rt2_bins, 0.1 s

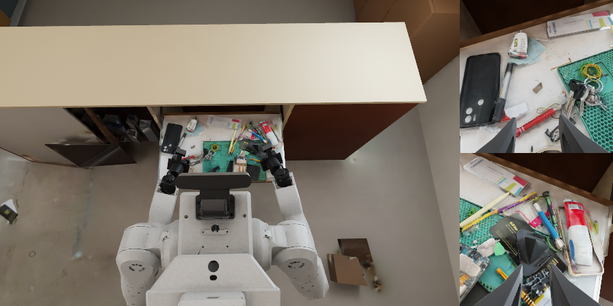R 437 -217 133, 77 25 -59, 39 -92 11, 24. L 423 179 132, 79 -21 -58, -32 -94 -9, 38. Camera 1 -36 1404, 32 -1 -95, -2 -100 0

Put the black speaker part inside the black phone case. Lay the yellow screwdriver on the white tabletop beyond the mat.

0 128 131 125 122 136 139 187 126 119 125 132 134 118 145
